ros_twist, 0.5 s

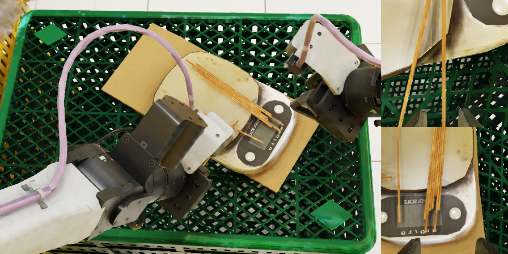R 291 -113 135, 34 54 -77, 84 -55 -1, 32. L 211 41 53, 34 -31 -89, -68 -74 0, 19. Camera -1 -7 737, 38 7 -92, 3 -100 -6

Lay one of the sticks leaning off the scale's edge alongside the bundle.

right_twist: {linear: {x: 0.001, y: 0.001, z: 0.001}, angular: {x: 0.01, y: -0.01, z: 0.00}}
right_gripper: {position: 0.032}
left_twist: {linear: {x: 0.009, y: -0.007, z: -0.021}, angular: {x: 0.00, y: -0.01, z: -0.01}}
left_gripper: {position: 0.020}
